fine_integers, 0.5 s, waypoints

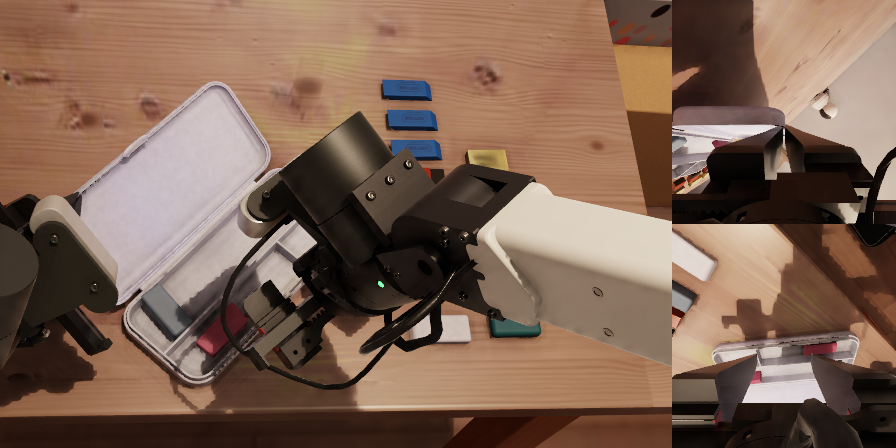R 242 -82 59, 24 24 -94, -65 76 2, 57. L 311 98 74, 84 -28 -46, 53 57 63, 2. Camera -22 4 696, 45 -16 -88, -6 -99 15
24194,-8190,5927,-9801,26446,2026,5724,31140,9797,7379,10819,17478,2875,213

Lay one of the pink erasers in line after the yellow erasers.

22941,-2541,4144,-11171,25128,2386,5832,31152,9792,7387,10821,17461,2873,0
